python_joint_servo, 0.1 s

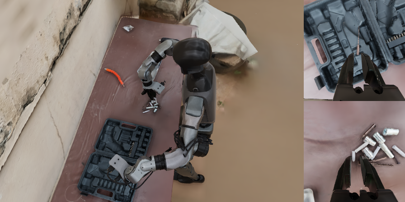R joints -74 -47 81 13 -6 -29 68, 204 -92 12, -32 14 -94, 39 92 1, 16. L joints -16 70 12 22 -13 37 -67, 257 369 69, 44 -25 -86, -47 -88 1, 14. Camera 73 674 1119, 10 -55 -83, -98 -19 1
right.servo_j([-1.285, -0.826, 1.407, 0.224, -0.098, -0.505, 1.190])
right.gripper.move(0.016)
left.servo_j([-0.284, 1.225, 0.206, 0.381, -0.222, 0.652, -1.173])
left.gripper.move(0.014)

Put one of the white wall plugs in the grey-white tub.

right.servo_j([-1.284, -0.834, 1.411, 0.210, -0.102, -0.500, 1.195])
left.gripper.move(0.013)
